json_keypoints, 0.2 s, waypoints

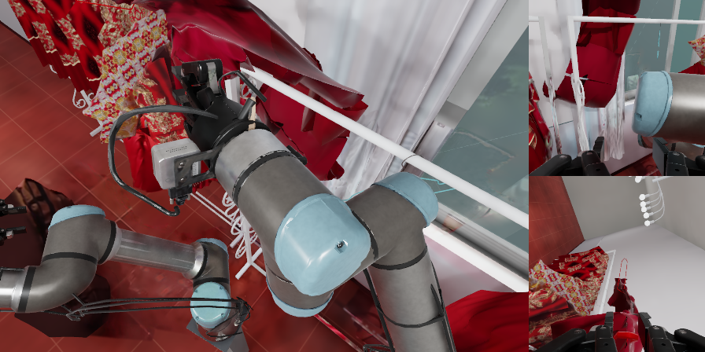R 132 266 2047, 48 86 -15, 29 1 96, 29. L -91 705 1598, 70 -60 -38, -65 -76 0, 54. Camera -127 -2 2360, 48 26 -83, 48 -88 0
{"right": {"points": [73.7, 162.5, 2065.8, 124.4, 265.7, 2023.6, 138.8, 266.1, 2070.9]}, "left": {"points": [-175.8, 777.5, 1643.2, -115.5, 676.9, 1598.3, -67.4, 733.0, 1598.1]}}

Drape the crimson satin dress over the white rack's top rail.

{"right": {"points": [71.4, 164.4, 2063.5, 125.8, 268.3, 2036.3, 131.7, 268.4, 2055.8]}, "left": {"points": [-175.8, 777.5, 1643.1, -115.6, 676.7, 1598.4, -67.2, 733.1, 1598.2]}}
